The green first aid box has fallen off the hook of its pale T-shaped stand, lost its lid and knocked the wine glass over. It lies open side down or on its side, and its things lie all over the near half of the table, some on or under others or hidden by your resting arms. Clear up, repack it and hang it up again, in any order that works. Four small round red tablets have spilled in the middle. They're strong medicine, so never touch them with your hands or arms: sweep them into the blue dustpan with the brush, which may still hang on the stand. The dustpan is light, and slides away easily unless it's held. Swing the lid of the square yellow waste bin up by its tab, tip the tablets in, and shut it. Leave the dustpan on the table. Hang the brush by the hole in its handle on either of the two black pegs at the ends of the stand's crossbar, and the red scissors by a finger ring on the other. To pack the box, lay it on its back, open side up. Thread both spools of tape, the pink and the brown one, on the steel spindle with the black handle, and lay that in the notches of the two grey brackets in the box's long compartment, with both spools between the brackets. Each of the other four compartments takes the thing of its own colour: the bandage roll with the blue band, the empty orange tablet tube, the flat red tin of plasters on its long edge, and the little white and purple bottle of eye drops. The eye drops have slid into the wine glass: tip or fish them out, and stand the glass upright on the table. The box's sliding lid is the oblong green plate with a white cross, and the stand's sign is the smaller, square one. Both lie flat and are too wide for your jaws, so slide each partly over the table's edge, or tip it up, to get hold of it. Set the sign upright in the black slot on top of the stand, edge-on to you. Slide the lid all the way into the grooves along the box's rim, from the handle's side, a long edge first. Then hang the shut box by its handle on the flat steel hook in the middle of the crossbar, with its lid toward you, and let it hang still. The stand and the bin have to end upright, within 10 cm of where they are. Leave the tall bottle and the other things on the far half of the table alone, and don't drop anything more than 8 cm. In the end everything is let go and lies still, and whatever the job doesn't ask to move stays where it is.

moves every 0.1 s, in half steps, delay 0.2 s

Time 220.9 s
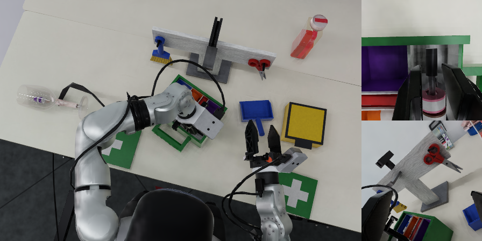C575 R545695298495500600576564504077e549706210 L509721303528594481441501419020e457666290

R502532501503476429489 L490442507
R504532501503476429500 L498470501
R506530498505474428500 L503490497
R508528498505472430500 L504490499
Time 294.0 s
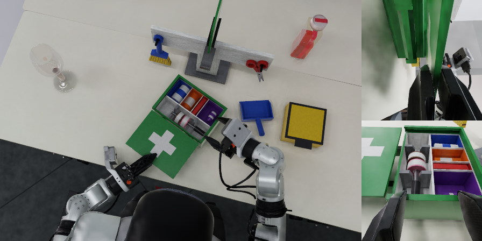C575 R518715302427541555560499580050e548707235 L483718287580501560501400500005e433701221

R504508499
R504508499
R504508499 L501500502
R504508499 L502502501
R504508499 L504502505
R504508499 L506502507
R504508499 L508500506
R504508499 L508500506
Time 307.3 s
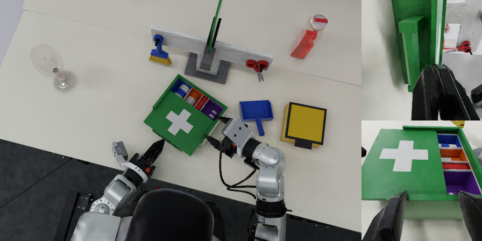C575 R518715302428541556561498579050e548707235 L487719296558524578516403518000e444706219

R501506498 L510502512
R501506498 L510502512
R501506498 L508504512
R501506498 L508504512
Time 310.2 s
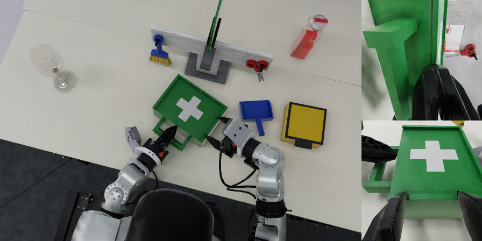C575 R519715301429544555561501579050e549707234 L493720302559525577518403518000e448710228

R546462487542522478530 L517472485540544526531
R548474493552532471528 L517480485542548530520
R546478493559538465516 L514488484540548532511
R544472494563540464500 L512490484540548532500
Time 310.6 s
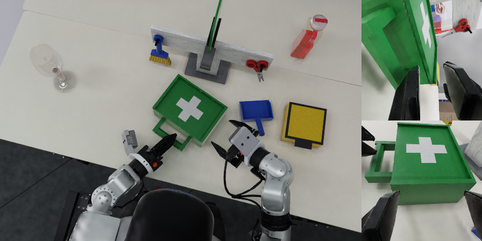C575 R526713297441542569570485570078e548708225 L495714298573519565532406491033e440708229

R544466486562540462500 L510494485540550532500
R542462478562540462500 L511496487540550532500
R539458470559538465500 L507500490538550533500
R536456465555536466500 L507502490536550533500
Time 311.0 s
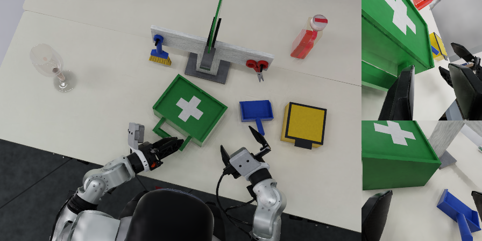C575 R535713294471527592579452539080e541709209 L498712295587520545541419457034e432705240

R530460465548530472500 L505508488534550534500
R524464466541526476500 L501510489532550535500
R509470481527512486500 L498512492533550536500
R500478492516504491500 L494512493532550539500
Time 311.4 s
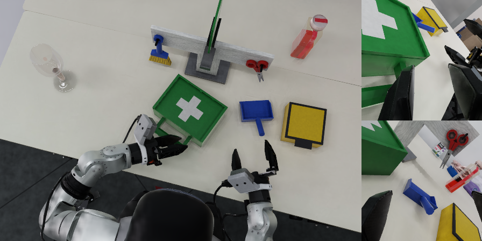C575 R542709287497504600573432505080e533706199 L501712292593532518534443425034e428699254

R496484499508498498500 L493514496532550541500
R496490499 L489514497530548541500
R496490499 L485514500530548541500
R496490499 L484514502529546544500
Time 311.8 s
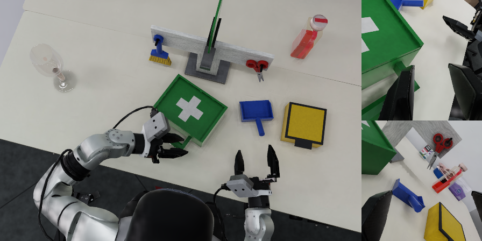C575 R542708286498500600571430501080e532706197 L502713290587549498519463409034e428692264

R496490499 L481514507529544546500
R498492499 L479516508529544546500
R499496498 L478516510530542548500
L479514514532542547500
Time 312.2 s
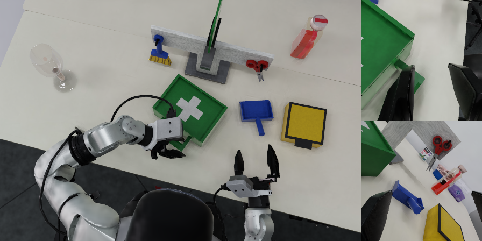C575 R542707286497499600571429501080e532706197 L501715288570570484495483402034e432684275

L480514516532540547500
L482514517532540547500
L483512519532538547500
L482512524532538547500
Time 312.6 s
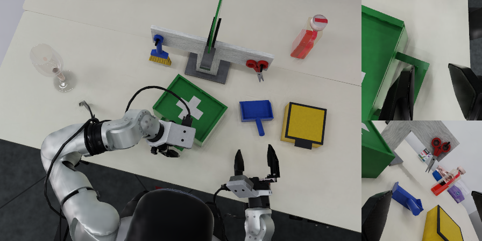C575 R542706286497498600571430501080e532706197 L498718289538591483466497406034e440674284

L482510526531532543500
L487508527528528540500
L489504526526524532500
L491502527525520528500
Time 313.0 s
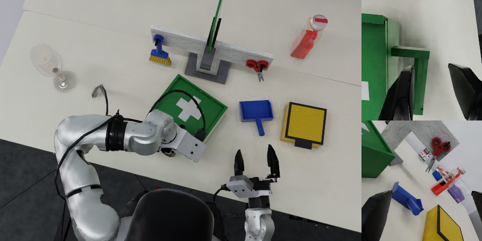C575 R542706286497498600571430501080e532706197 L495720290513599491446499416034e448668288

L496498522517510516500
L503492518509502504500
L507488517505496496500
L509486518505496495500
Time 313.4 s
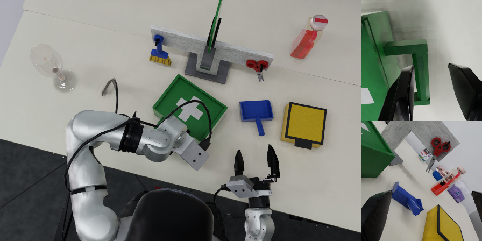C575 R542706286497498600571430501080e532706197 L493722291498600498437498423034e454665290

L509486518507496494500
L511486516507496494500
L510488514505496495500
L507490510
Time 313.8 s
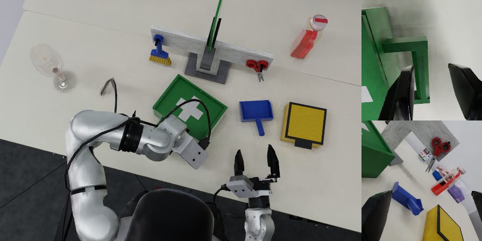C575 R542706286497498600571430501080e532706197 L493722292499600499437498422034e454664290

L504494505
L502498501
L500500500
hold
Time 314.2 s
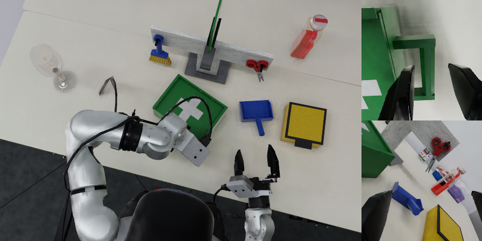C575 R542706286497498600571430501080e532706197 L494720293501600500439501421034e454664290

hold
L502518501500498500500
L503532503
L503540503501496502500
L499536502
L498530501
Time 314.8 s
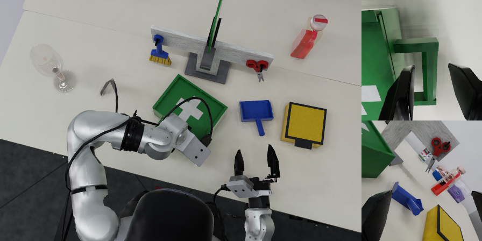C575 R542706286497498600571430501080e532706197 L495724293501600501440501420034e454666290

L496526499
L498524499
L499522496
L499522496
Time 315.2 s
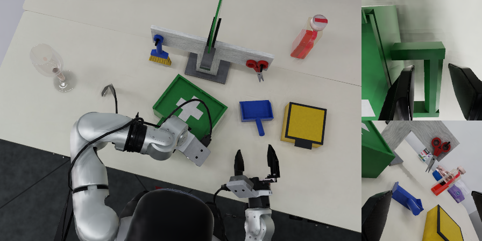C575 R542706286497498600571430501080e532706197 L495728294500600501441501420034e455669290

L497522497
L497516497
L497510497498500501466
L499506496498500501466
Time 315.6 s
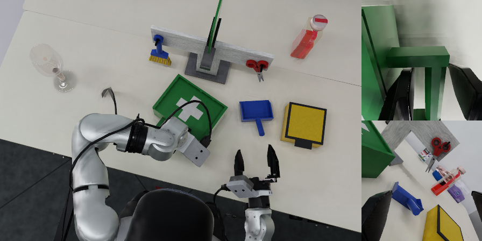C575 R542706286497498600571430501080e532706197 L495731294500600501441501419034e455671289

L499506496498500501479
L499506496498500501483
L499506496498502501483
L499506496498502501483
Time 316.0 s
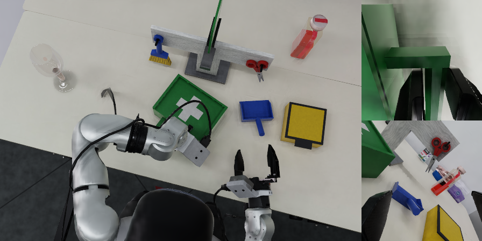C575 R542706286497498600571430501080e532706197 L495731294500600501441501419018e455671289

L499506496
L499506496
L499504496
L499504496
L499506496
L499506496
L499504496
L499504496
L501478496
L505450495499500496490
L518442491493500483490
L538446496493500469490
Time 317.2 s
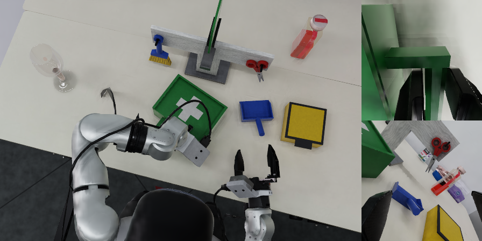C575 R542706286497498600571430501080e532706197 L494729292499600498440498420018e454670289

L540462495493500469490
L536472496495502474490
L529478500498500480490
L526480503499500482490
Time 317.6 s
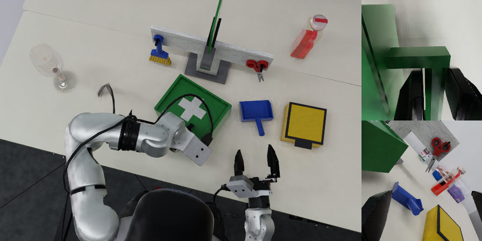C575 R542706286497498600571430501080e532706197 L499723291513599493441502419018e452669289

L524480504499498482490
L523480502499500482490
L518484505502500485490
L514486504504500491490
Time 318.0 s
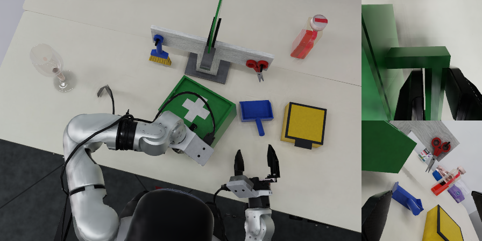C575 R542706286497498600571430501080e532706197 L502721290521597490442504419018e450670289

L510488506504500493490
L508490506503500495490
L510490506503500495490
L508490506503500495490
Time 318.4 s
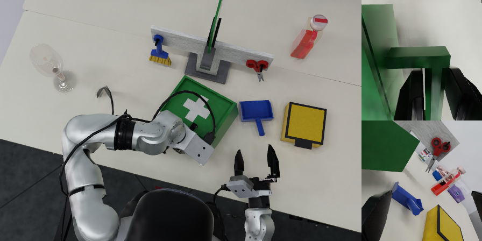C575 R542706286497498600571430501080e532706197 L502721290523597490442505418018e450670289

L508490506
L505492505
L503496503
hold
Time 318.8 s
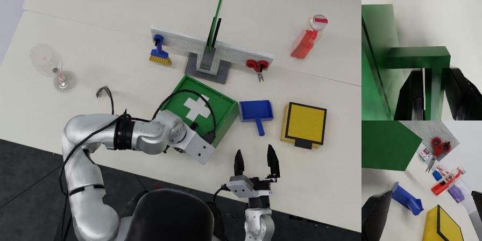C575 R542706286497498600571430501080e532706197 L503720291524596491443507418018e450670289

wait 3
Le502470501
Le507440502
L495504497e513422501
L490514488493500504490e519426495
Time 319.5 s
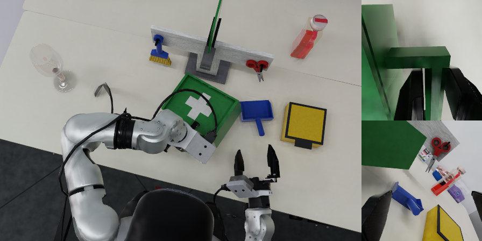C575 R542706286497498600571430501080e532706197 L504718292526596494442511419018e451666289

L492512492495498504490
L496506501
L498500509501494498490
L501492512503494497490
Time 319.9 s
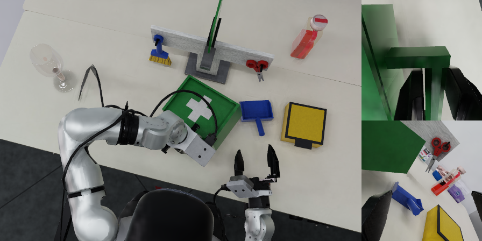C575 R542706286497498600571430501080e532706197 L503721289523597489440505420018e452657289

L503492510
L504494505
L501498504
hold
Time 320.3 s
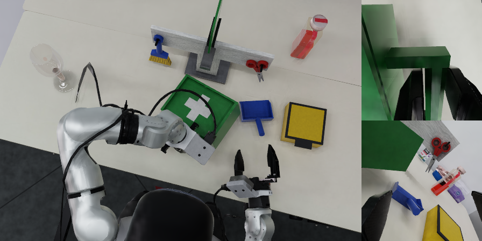C575 R542706286497498600571430501080e532706197 L503720291524597491442507419018e452656289

hold
hold
hold
hold
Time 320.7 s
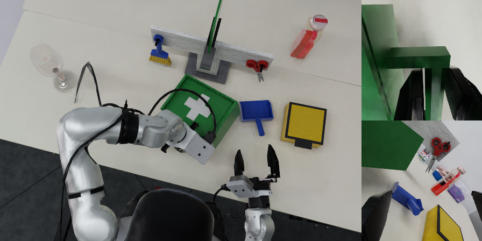C575 R542706286497498600571430501080e532706197 L503720291525597491442507419018e452656289

hold
L517488495496500485490
L535476490491498469490
L548468485486496458490
L552464479485498454490
L550464478483498455490
L550462478483496453490
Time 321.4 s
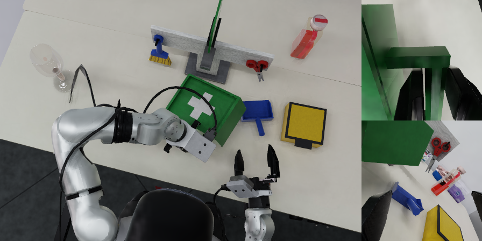C575 R542706286497498600571430501080e532706197 L509716289542590486447512416018e449657288

L547460476483494453490
L545458475483494453490
L542456478485492452490
L540454479483492453490
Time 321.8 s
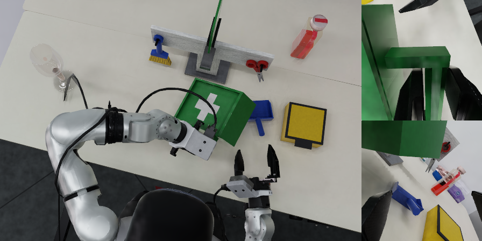C575 R542706286497498600571430501080e532706197 L516711287564575482455517412018e444662287

L534454482483488453490
L531452483483488455490
L525452485483484455490
L523450485483484455490
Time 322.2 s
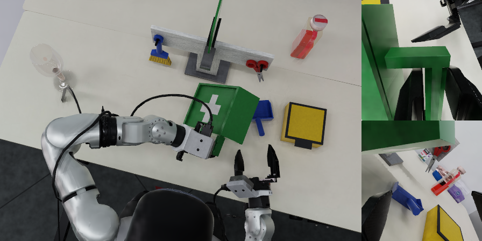C575 R542706286497498600571430501080e532706197 L521706285581556482467518407018e441667286

L519450486481482455490
L516448489482482457490
L510448491480480458490
L506448492480480458490
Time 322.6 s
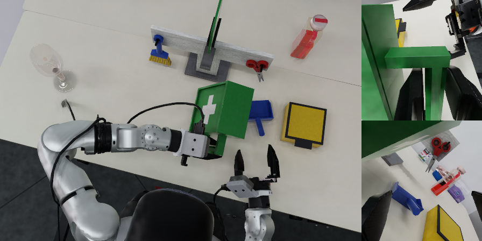C575 R542706286497498600571430501080e532706197 L524701284593535489483514402018e437672283

L504448491478480458490
L502446491479480460490
L498446492479480460490
L496448493477480461490
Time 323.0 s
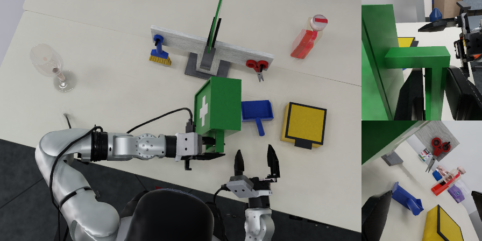C575 R542706286497498600571430501080e532706197 L524696285599515501501504400018e435676281

L495450495477480461490
L492450494477480461490
L491452496477480463490
L487454497475480463490
